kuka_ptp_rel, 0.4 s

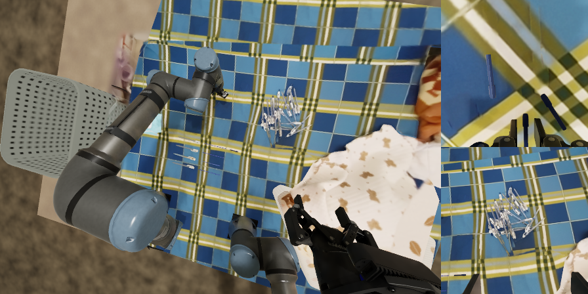R joints -72 -52 -111 -78 80 17, 370 -318 438, 51 -2 -86, -3 -100 0, 88. L joints -96 -130 -83 -57 90 -154, 683 43 16, 0 0 -100, 54 84 0, 20. Camera 465 -113 781, -7 11 -99, 23 -97 -12

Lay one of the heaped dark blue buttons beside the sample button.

R: GRIP(87.6)
L: GRIP(20.5)
